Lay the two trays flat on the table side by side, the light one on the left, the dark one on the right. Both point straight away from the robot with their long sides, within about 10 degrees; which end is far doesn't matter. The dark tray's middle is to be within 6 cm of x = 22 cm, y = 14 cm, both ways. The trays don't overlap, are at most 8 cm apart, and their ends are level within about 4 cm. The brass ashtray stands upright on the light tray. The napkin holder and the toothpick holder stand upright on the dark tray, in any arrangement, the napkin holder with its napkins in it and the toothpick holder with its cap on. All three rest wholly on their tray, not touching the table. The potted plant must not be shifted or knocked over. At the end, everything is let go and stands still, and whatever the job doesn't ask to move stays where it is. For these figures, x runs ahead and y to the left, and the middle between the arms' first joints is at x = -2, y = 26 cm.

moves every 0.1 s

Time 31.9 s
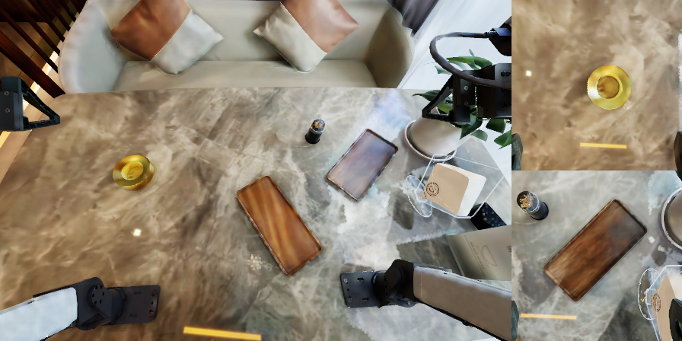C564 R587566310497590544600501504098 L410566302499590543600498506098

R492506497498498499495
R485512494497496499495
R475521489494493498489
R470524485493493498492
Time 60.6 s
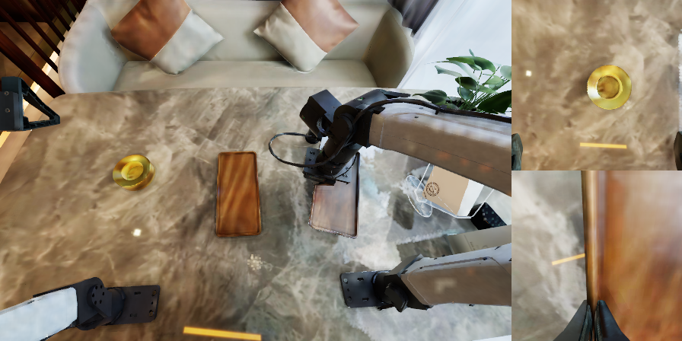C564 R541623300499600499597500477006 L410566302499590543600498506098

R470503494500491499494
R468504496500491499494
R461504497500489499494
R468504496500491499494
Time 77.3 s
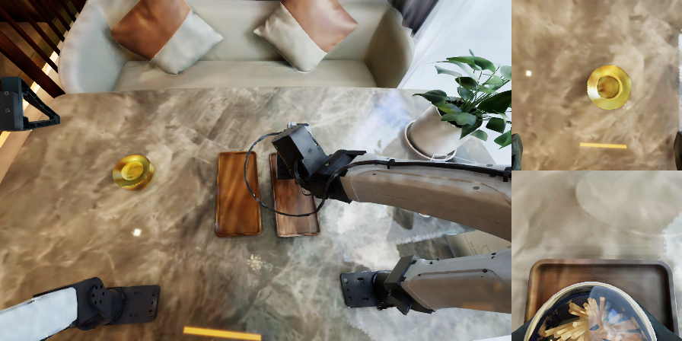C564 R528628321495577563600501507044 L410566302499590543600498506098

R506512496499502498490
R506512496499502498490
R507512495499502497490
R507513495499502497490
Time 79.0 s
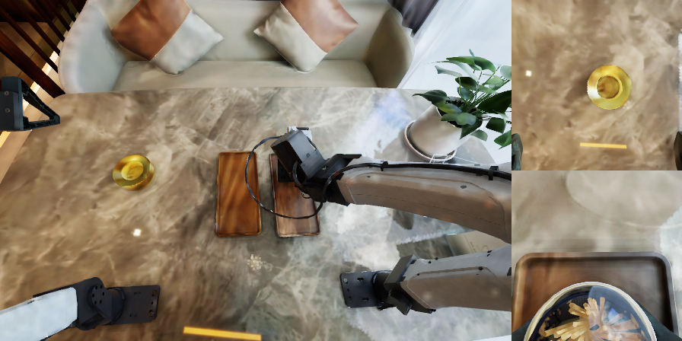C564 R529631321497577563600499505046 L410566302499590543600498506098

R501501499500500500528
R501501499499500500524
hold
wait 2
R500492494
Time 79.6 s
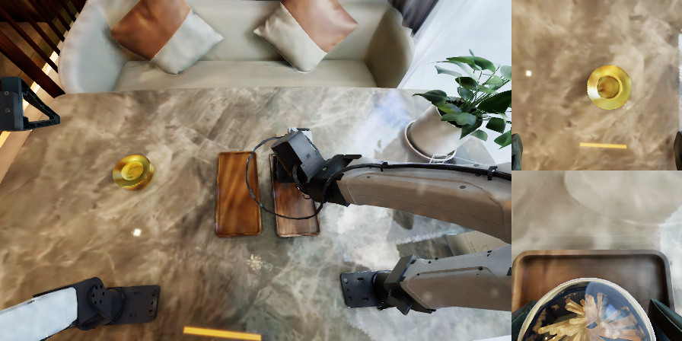C564 R530631320498578563600499505071 L410566302499590543600498506098

R500484487
R500472479
R500461475
R503457473
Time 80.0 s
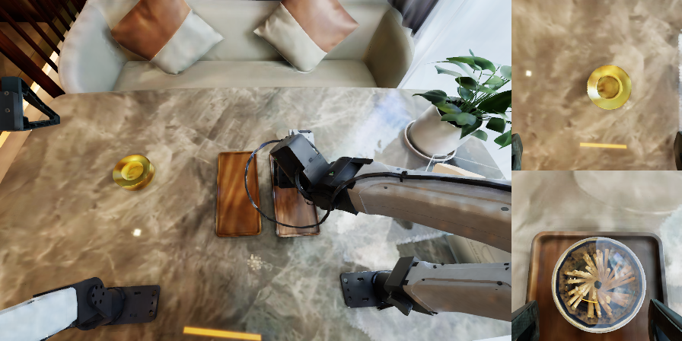C564 R529626315497578562600499507071 L410566302499590543600498506098

R505458473
R513460474
R520461476499503499500
R533467481498503499500
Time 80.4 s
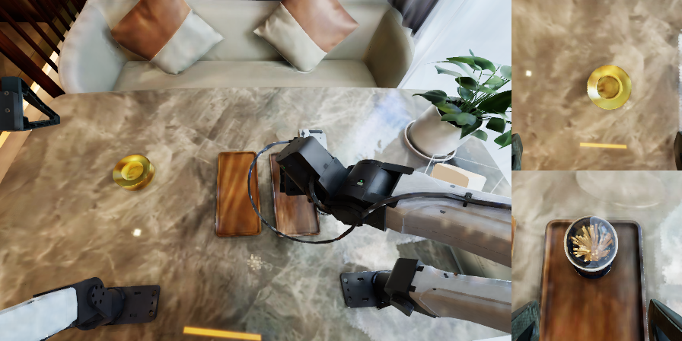C564 R531614306496578562600500507071 L410566302499590543600498506098

R540473485496503499500
R544478487495502499500
R533488490495500499500
R531491487494498499507
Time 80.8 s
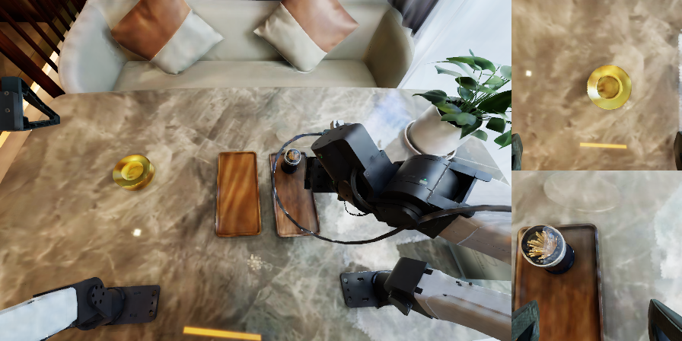C564 R543606304499579562600500501073 L410566302499590543600498506098

R533493486492496499507
R541490485492497500500
R531492486493497500500
R528493484493495500500
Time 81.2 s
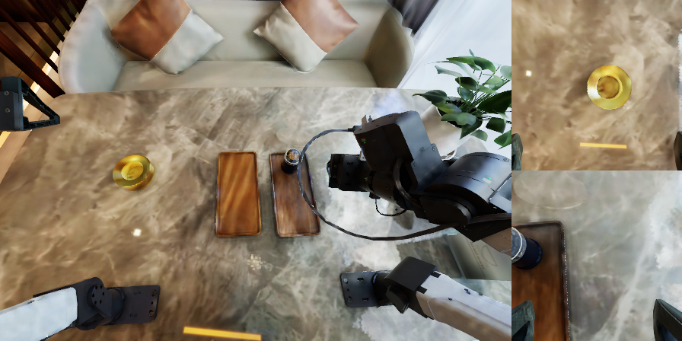C564 R555603302501582558600500498078 L410566302499590543600498506098

R529493485492494500500
R537488486493495501500
R525487488495494501500
R521484488496492502507
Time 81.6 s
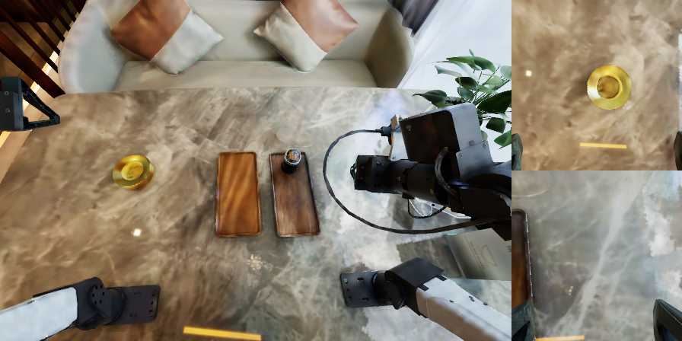C564 R567602300504585552600499495078 L410566302499590543600498506098

R522483488496492503507
R532481488496494503500
R521482490497493503500
R518483489497491503500
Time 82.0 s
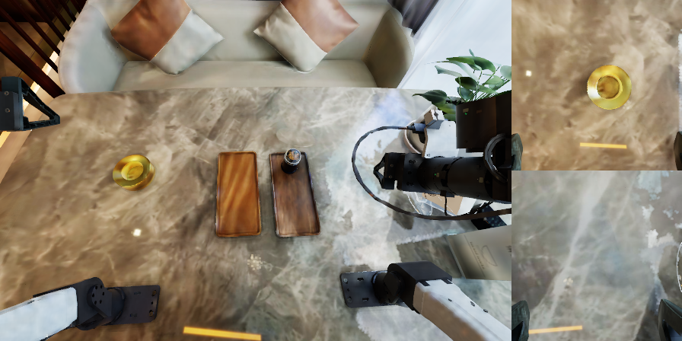C564 R579598297505588548600499492084 L410566302499590543600498506098

R520483489497490503500
R529481488496493503500
R518484491498492503500
R515485492498490503507
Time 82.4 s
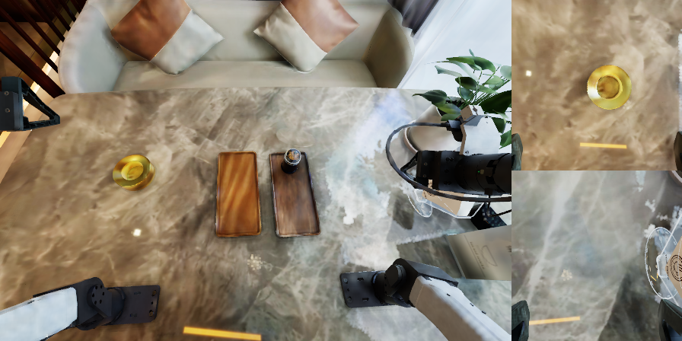C564 R591594294504590543600499492086 L410566302499590543600498506098

R518485491497490504507
R528481491497492503500
R518484493499492503500
R514484493499490503500
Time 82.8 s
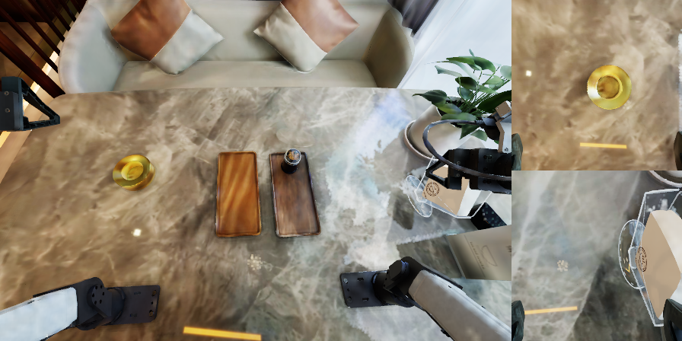C564 R602591292504592539600499491091 L410566302499590543600498506098

R517484492499491504500
R527480492499493504500
R518484494500493503500
R516488496499492504507
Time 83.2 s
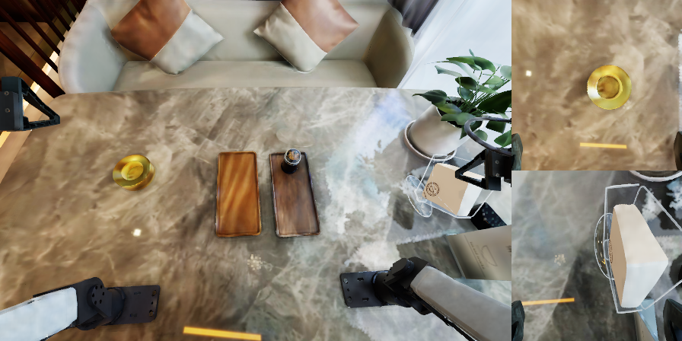C564 R613587290503594534600500493092 L410566302499590543600498506098

R519490497497493506507
R526490497497495507500
R518492498498495506500
R509496500498494507500
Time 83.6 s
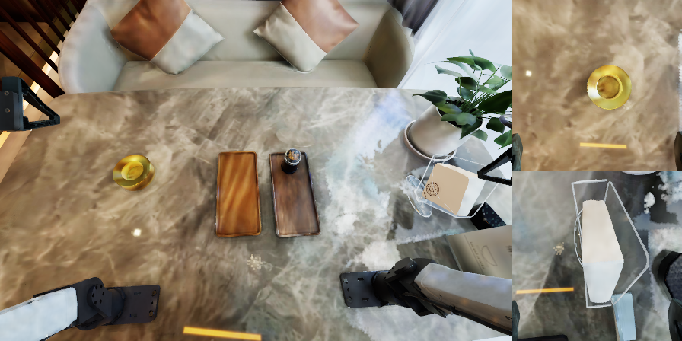C564 R623587289499596528600503494097 L410566302499590543600498506098

R504499502498495508500
R506501504497496508500
R505502503498498507500
R503500502498498506500
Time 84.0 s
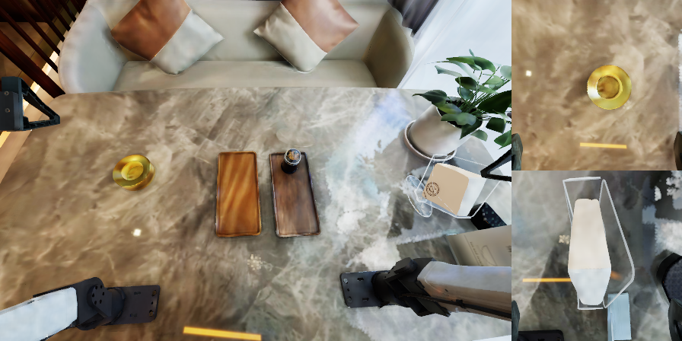C564 R627589291493597523600508496097 L410566302499590543600498506098

R501498500499499505500
R500498500499499505500
R500500500498499506500
R500501500498499506500
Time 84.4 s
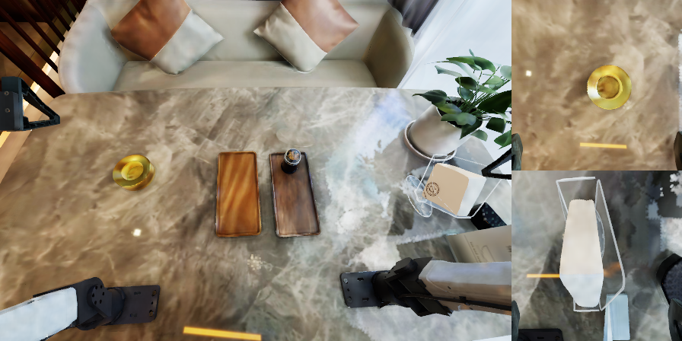C564 R629590292490597520599511496097 L410566302499590543600498506098

R500501500498499505500
R497498498499499504500
R496495498500499503500
R495494497501499503500
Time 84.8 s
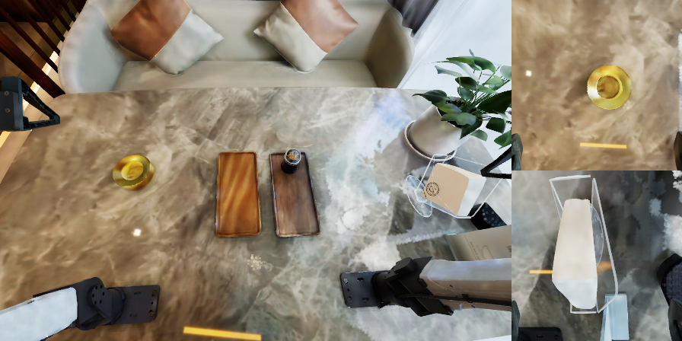C564 R630592292489598518599512496097 L410566302499590543600498506098

R495494498501499503500
R494495498501499503500
R495495498501499503500
R495496498501500503500
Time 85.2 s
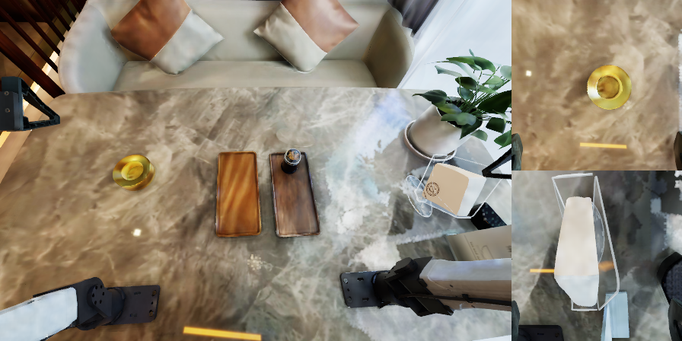C564 R630591292488598517599512497097 L410566302499590543600498506098

R496497499
R496498501
R497498502
R498499502
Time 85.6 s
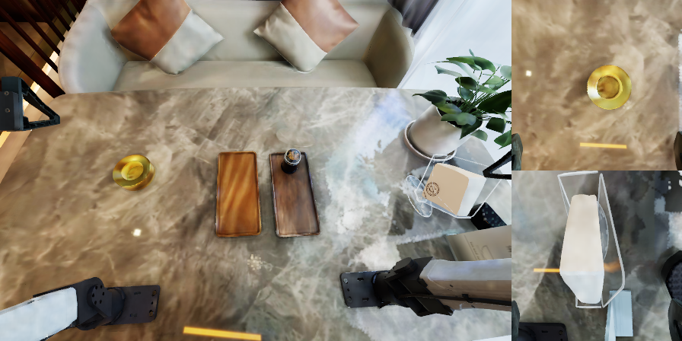C564 R629590291486597518599514497097 L410566302499590543600498506098

R499499502
hold
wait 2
R500506501498499501500
R499512501496498503500
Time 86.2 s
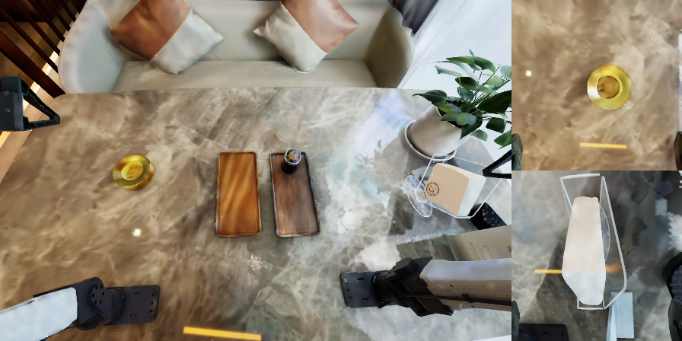C564 R629591292486597518599515497097 L410566302499590543600498506098

R497523502495498504500
R495530503495498504500
R494526502496498503500
R496525504
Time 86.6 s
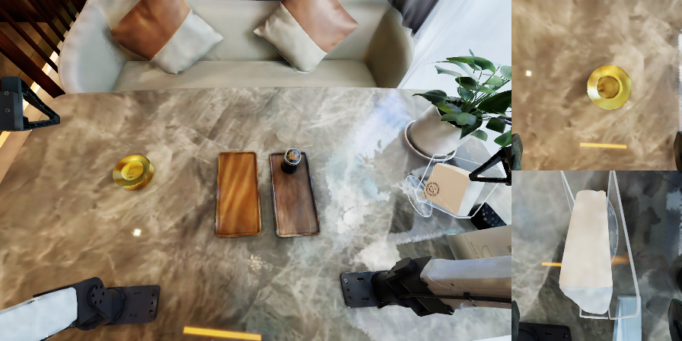C564 R627597292481597514598520498097 L410566302499590543600498506098

R499523504
R498523504
R498520504
R499514504
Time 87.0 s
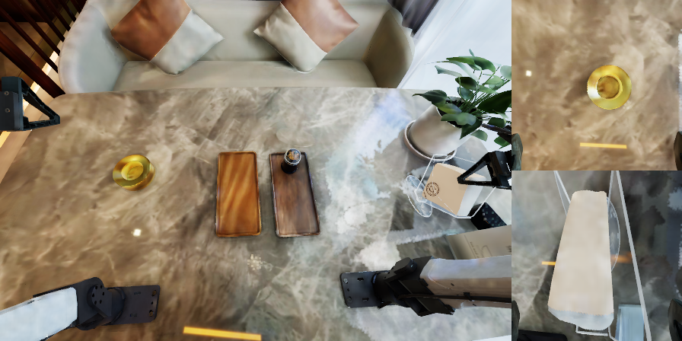C564 R627603293480597514598521498097 L410566302499590543600498506098

R499512503
R499511502
R498513502
R497513502
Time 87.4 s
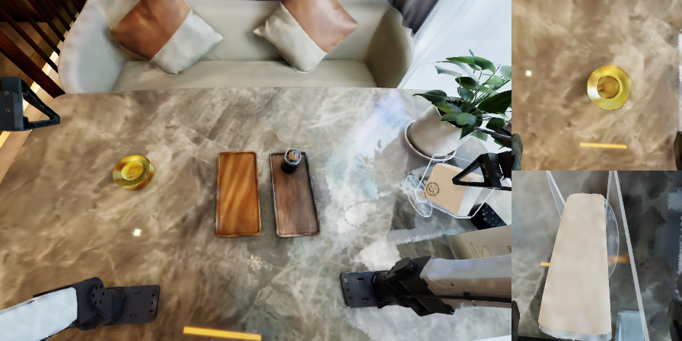C564 R627605293480597514598520498097 L410566302499590543600498506098

R497513502
R497510501
R498507501
R498505500
